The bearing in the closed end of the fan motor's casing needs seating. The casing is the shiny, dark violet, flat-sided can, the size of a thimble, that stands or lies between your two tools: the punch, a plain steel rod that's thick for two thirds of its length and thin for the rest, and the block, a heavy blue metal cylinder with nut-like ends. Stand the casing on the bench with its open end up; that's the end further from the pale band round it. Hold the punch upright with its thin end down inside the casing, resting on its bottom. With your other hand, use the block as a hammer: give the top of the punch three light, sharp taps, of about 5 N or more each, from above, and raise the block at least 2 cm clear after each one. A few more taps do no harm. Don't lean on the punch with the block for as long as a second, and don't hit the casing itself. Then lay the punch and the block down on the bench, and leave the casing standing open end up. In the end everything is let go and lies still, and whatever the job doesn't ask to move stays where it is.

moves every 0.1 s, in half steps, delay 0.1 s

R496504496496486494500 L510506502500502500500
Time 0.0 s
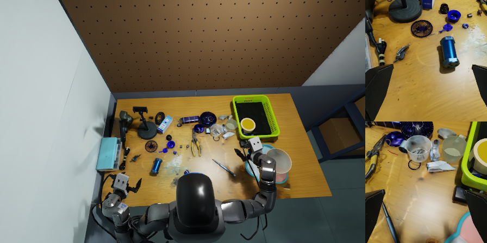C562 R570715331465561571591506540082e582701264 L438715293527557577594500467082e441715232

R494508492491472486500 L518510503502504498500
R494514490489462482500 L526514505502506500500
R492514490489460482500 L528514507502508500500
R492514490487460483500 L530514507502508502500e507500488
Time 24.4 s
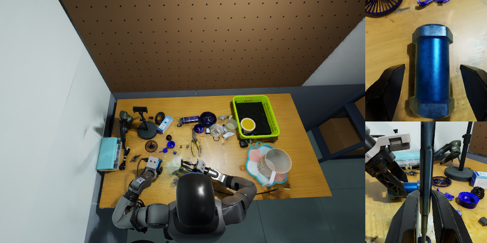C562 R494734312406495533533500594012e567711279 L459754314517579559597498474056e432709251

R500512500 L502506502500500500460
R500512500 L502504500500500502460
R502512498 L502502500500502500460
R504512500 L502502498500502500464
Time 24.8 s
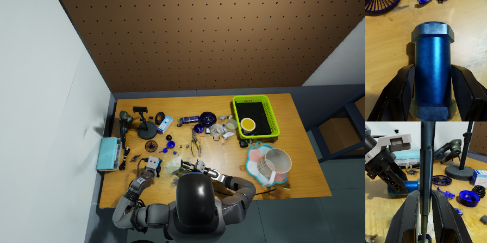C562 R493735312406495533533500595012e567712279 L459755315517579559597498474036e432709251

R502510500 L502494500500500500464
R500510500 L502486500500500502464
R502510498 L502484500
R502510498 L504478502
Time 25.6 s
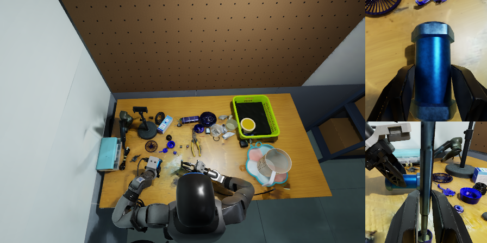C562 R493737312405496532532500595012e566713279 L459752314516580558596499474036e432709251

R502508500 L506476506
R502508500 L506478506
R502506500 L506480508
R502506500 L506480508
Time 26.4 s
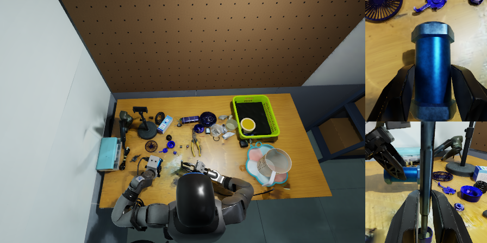C562 R493738312405496532532499595012e565714279 L461748313517580558596499474036e431708252

R502504500 L504482508
R502504500 L504482506
R502504500 L504482506
R502504500 L504482506
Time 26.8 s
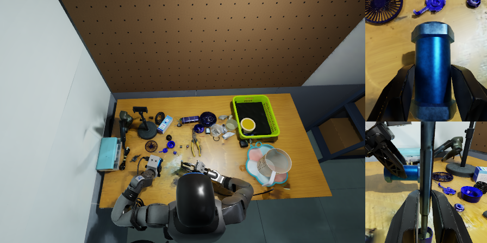C562 R493738312405495532532499595012e565714279 L461747314517580558596499474036e431707253

R502504500 L504482506
R500504500 L504484506
R500504500 L504486506
L502488506
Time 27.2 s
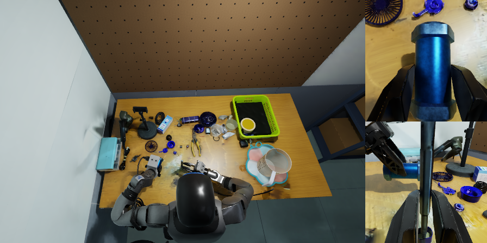C562 R493739312405495532532499595012e565714278 L461746314517580558596499474036e431707253

L502490506
L502490506
L502490506
L502492506
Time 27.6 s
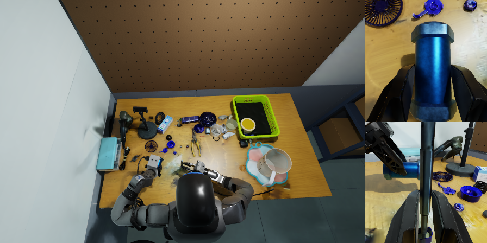C562 R494739312405495532532500595012e565714278 L462745314517579558596499473036e431707253

L500494504
hold
hold
hold
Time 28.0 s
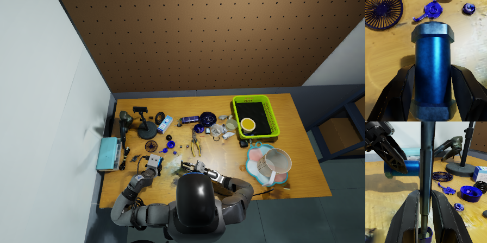C562 R494739312405495532532500595012e565714278 L462744314517579559596499473036e430706254

hold
L506490500500506500490
L512480499500510500490
L516472499500516500490
L518472497498516498490
L514478495498514498490
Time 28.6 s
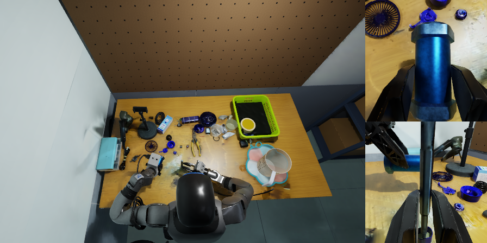C562 R493739312405495532532500595012e565714278 L463740315521578559594500467036e430704256

L516478495498514498490
L516476495498514500490
L516470497500516500490
L516472495498516500490
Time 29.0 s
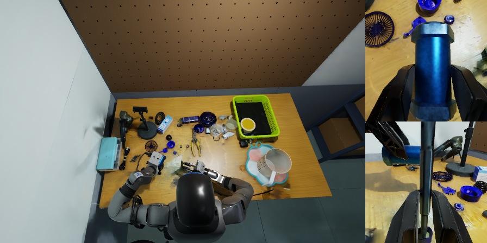C562 R493739312405495532532500595012e565714278 L466735314526578557591500459036e429701258

L514480495498512500490
L514478497498512500490
L514480495496514500490
L514476495496516500490
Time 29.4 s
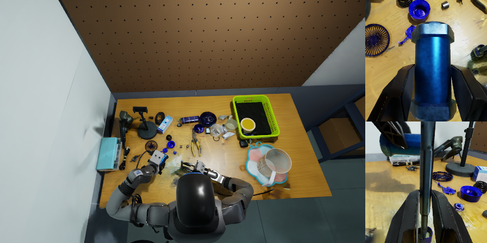C562 R493739312405495532532500595012e565714279 L469730315530578555587501451036e428697260

L514478495494514498490
L512484495494510498490
L512482495496510498490e496468506
L512480495496512500490e496466506
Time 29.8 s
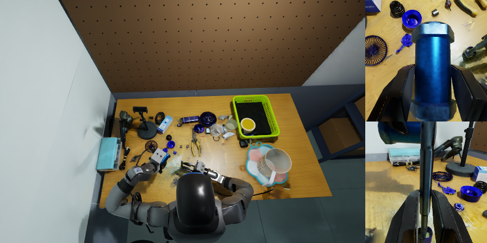C562 R493739312405495532532500595012e565714279 L471725314535578551582500443036e428693263

L514474497498514498490
L518474497496514496490
L508484496494510498490
L508482498496510500490
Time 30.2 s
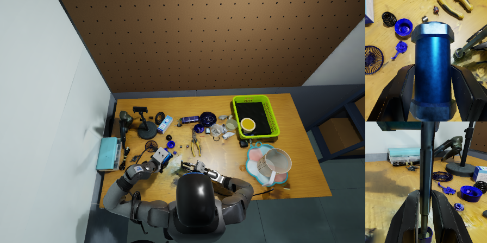C562 R493739312405495532532500595012e565714279 L474720314539578549577501436036e427688265

L510482498496512500490e502472508
L512476499496512500490
L512478499494512498490
L510484500494508496490
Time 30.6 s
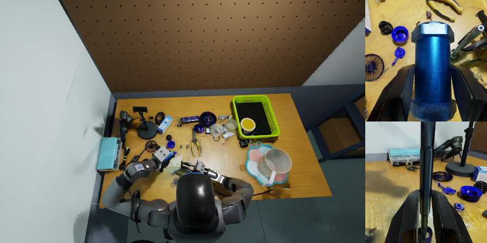C562 R493739312405495532532500595012e565714279 L476714313543578546571502429036e428684267

L514488497494510498490
L518486497496512498490
L522482501496514498490
L524486499494514498490
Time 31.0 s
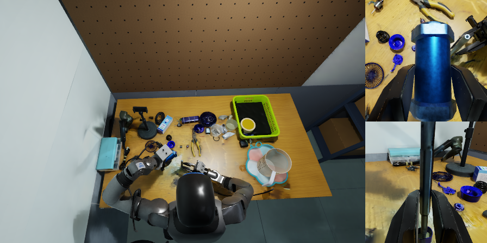C562 R493739312405495532532500595012e565714279 L480711313547578541563502423036e429681270

L520488499494512498490
L522494499494510498490
L526496499494512498490
L530492503496514498490
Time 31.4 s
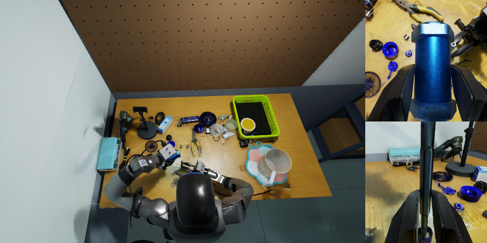C562 R493739312405495532532500595012e565714279 L484709313550579537557502418036e431680274

L532494501496514498490
L524494503498510500490e511482516
L524494505498510500490e511480514
L528496505498510498490
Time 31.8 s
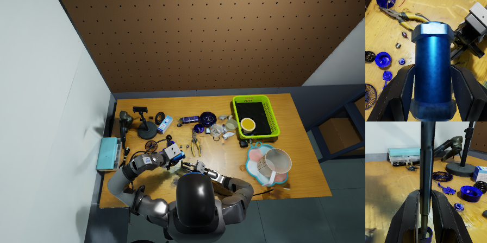C562 R493739312405495532532500595012e565714279 L489707312553579531549501413036e433679278

L532500505496512498490
L530494509500512498490
L527492511502510500490
L512508509e506494508
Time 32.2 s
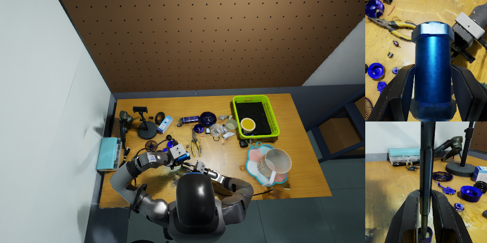C562 R493739312405495532532500595012e565714279 L495707311557579524540499409036e435678281

L504520510e498500498
L500530510
L502530510
L499530512
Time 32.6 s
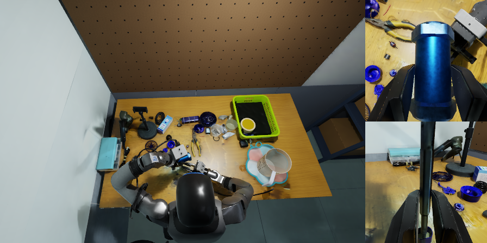C562 R493739312405495532532500595012e565714279 L495712311556579523540498409036e435678282

L501522512
L499524512
L501524512
L498528510
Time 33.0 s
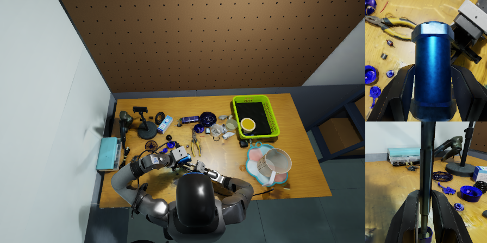C562 R494739312406495533533500595012e565714279 L496715312559577525540499409036e435681281

L492514504
L490502498494498506490
R498498496 L488490497492498508490
L492480498494496504490
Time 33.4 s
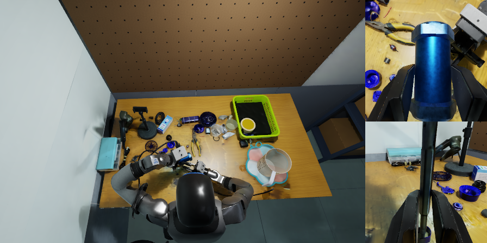C562 R494739312406495533533500594012e565714279 L495715312556579525540500409036e435680281

L498470502
L500464504
L500462506
L500462506
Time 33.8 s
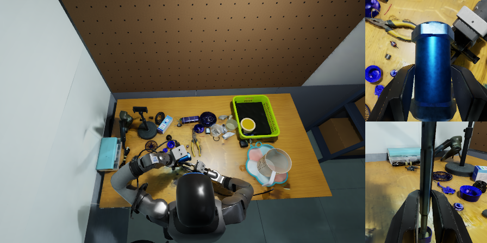C562 R494739312406495532533500595012e565714279 L495710311556579525541500409036e435678281

L500472504
L502494506
L502514506
L502526508
